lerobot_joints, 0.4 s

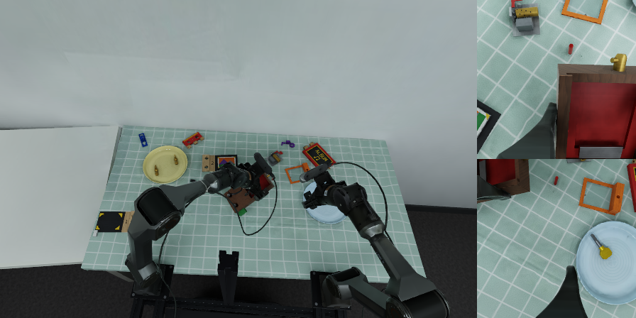R joints 20 62 -50 -4 53 -14, 254 -217 213, 47 11 -88, 49 -86 15, 56. L joints -44 107 -72 -6 26 15, 328 -41 113, 35 -42 -84, -83 -56 -6, 86. Camera -141 30 1025, 53 1 -85, 6 -100 3
{"right_j1.pos": 19.8, "right_j2.pos": 62.5, "right_j3.pos": -49.6, "right_j4.pos": -3.9, "right_j5.pos": 52.5, "right_j6.pos": -14.0, "right_grip.pos": 56, "left_j1.pos": -44.4, "left_j2.pos": 106.6, "left_j3.pos": -72.2, "left_j4.pos": -6.4, "left_j5.pos": 26.4, "left_j6.pos": 15.0, "left_grip.pos": 86}

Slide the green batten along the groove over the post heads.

{"right_j1.pos": 15.4, "right_j2.pos": 60.3, "right_j3.pos": -48.1, "right_j4.pos": 0.7, "right_j5.pos": 55.1, "right_j6.pos": -12.3, "right_grip.pos": 59, "left_j1.pos": -48.0, "left_j2.pos": 113.6, "left_j3.pos": -81.6, "left_j4.pos": -2.7, "left_j5.pos": 44.4, "left_j6.pos": 24.6, "left_grip.pos": 74}
